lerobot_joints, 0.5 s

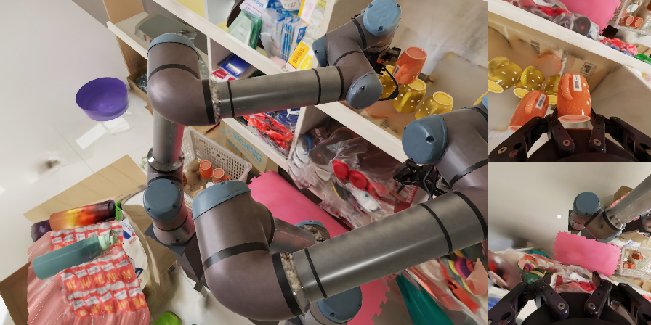R joints 45 -125 105 -70 -90 -45, 253 -344 1077, 0 0 -100, -1 100 0, 88. L joints 39 -75 73 -116 -59 -46, 645 -98 1140, 66 0 -75, -4 100 -4, 64. Camera -248 -144 1723, 49 28 -82, 49 -87 0
{"right_j1.pos": 45.2, "right_j2.pos": -124.8, "right_j3.pos": 105.2, "right_j4.pos": -69.7, "right_j5.pos": -90.1, "right_j6.pos": -44.8, "right_grip.pos": 100, "left_j1.pos": 38.6, "left_j2.pos": -75.2, "left_j3.pos": 72.7, "left_j4.pos": -115.8, "left_j5.pos": -59.4, "left_j6.pos": -46.3, "left_grip.pos": 73}

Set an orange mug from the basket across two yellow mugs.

{"right_j1.pos": 45.2, "right_j2.pos": -124.8, "right_j3.pos": 105.2, "right_j4.pos": -69.7, "right_j5.pos": -90.1, "right_j6.pos": -44.8, "right_grip.pos": 100, "left_j1.pos": 40.4, "left_j2.pos": -75.0, "left_j3.pos": 73.2, "left_j4.pos": -123.3, "left_j5.pos": -63.0, "left_j6.pos": -39.5, "left_grip.pos": 27}
